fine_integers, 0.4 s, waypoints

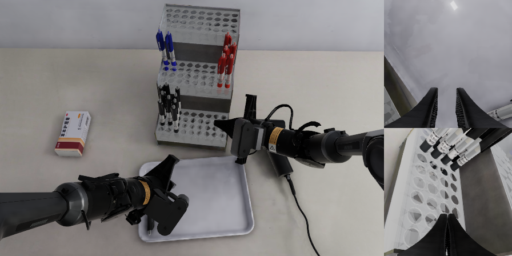R 423 -36 75, 45 80 -38, 74 -11 66, 0. L 258 82 55, 39 -32 -86, -67 54 -51, 17. Camera 12 5 718, 52 4 -85, 4 -100 -2
42283,-3642,7499,-15009,-19958,-16555,0,25807,8234,5539,-12225,25542,-7022,1742

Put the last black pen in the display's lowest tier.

41893,-3808,6530,-15205,-20018,-16139,0,24353,10168,5840,-6525,27304,-3132,1668
